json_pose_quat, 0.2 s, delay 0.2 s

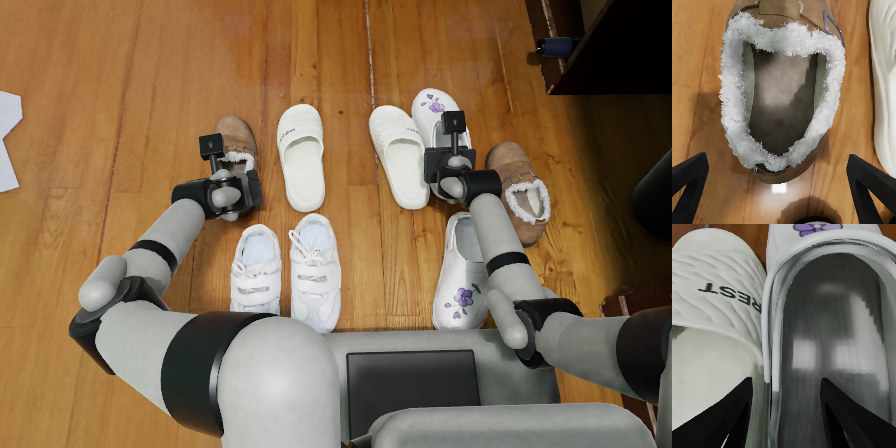R 585 -117 64, 68 10 -72, 8 -100 -6, 44. L 498 318 90, 50 1 -86, 14 -99 7, 89. Camera 50 128 988, 38 -2 -92, -3 -100 1
{"right": {"position": [0.585, -0.117, 0.064], "rotation": [0.042, -0.928, -0.027, -0.370], "gripper": 0.044}, "left": {"position": [0.498, 0.318, 0.090], "rotation": [0.017, 0.962, 0.075, 0.260], "gripper": 0.089}}

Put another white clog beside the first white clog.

{"right": {"position": [0.594, -0.112, 0.059], "rotation": [0.046, -0.926, -0.034, -0.374]}, "left": {"rotation": [0.017, 0.962, 0.074, 0.260], "gripper": 0.090}}
